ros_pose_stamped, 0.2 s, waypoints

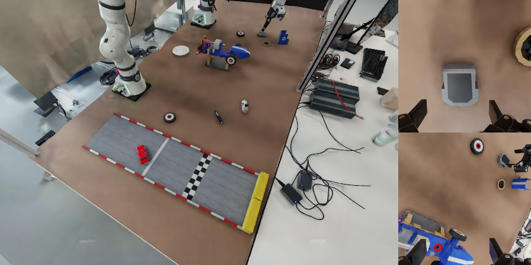R 319 117 351, 39 27 -88, 68 56 48, 88. L 536 560 62, -28 -3 -96, 9 -100 0, 87. Camera 846 -1128 869, -28 48 -83, 87 49 -2
right_pose: {position: {x: 0.3192, y: 0.1173, z: 0.3513}, orientation: {x: 0.418, y: 0.874, z: 0.215, w: 0.122}}
right_gripper: {position: 0.0880}
left_pose: {position: {x: 0.5364, y: 0.5601, z: 0.0623}, orientation: {x: 0.989, y: 0.046, z: -0.139, w: 0.008}}
left_gripper: {position: 0.0874}

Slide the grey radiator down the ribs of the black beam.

right_gripper: {position: 0.0879}
left_pose: {position: {x: 0.5329, y: 0.5593, z: 0.0451}, orientation: {x: 0.990, y: 0.047, z: -0.135, w: 0.006}}
left_gripper: {position: 0.0879}
